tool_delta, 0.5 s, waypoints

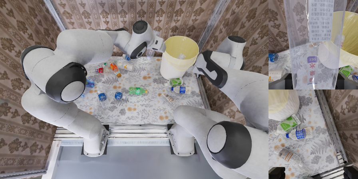R 435 643 443, 1 100 -2, 94 -2 -34, 78. L 100 579 642, 29 85 44, 89 -7 -46, 49. Camera 952, -2 87 49, 100 3 0

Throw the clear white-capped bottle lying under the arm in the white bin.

R500500500500500500500 L616639554496528512495
